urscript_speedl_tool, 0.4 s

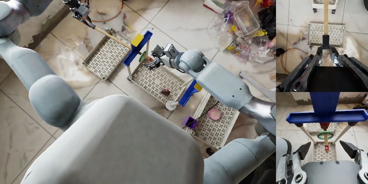R 57 841 331, -56 75 35, 55 2 84, 97. L -290 873 555, 30 93 -19, -53 0 -85, 20. Camera 1181, 0 99 16, 100 0 0

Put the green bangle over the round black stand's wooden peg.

speedl(in_tool([0.005, 0.008, 0.024, -0.01, 0.00, -0.04]), a=5) # right
rq_move(9) # right
speedl(in_tool([0.000, 0.000, 0.000, 0.00, 0.00, 0.00]), a=5) # left
rq_move(223) # left
